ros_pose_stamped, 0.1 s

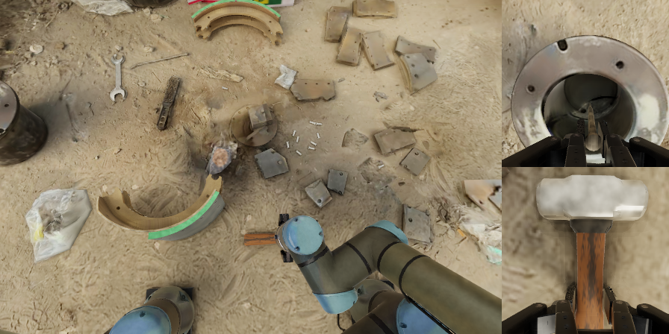R 203 -44 17, 0 0 -100, -100 -2 0, 34. L 565 878 257, 18 16 -97, -67 74 0, 18. Camera 182 69 817, 31 -2 -95, -3 -100 1
right_pose: {position: {x: 0.2033, y: -0.0437, z: 0.0171}, orientation: {x: -0.714, y: 0.700, z: -0.002, w: 0.001}}
right_gripper: {position: 0.0344}
left_pose: {position: {x: 0.5646, y: 0.8778, z: 0.2569}, orientation: {x: -0.357, y: 0.926, z: 0.045, w: 0.114}}
left_gripper: {position: 0.0176}

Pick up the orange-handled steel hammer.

right_pose: {position: {x: 0.2031, y: -0.0453, z: 0.0266}, orientation: {x: -0.714, y: 0.700, z: 0.013, w: 0.012}}
right_gripper: {position: 0.0000}
left_pose: {position: {x: 0.5647, y: 0.8776, z: 0.2395}, orientation: {x: -0.357, y: 0.926, z: 0.044, w: 0.114}}
left_gripper: {position: 0.0000}
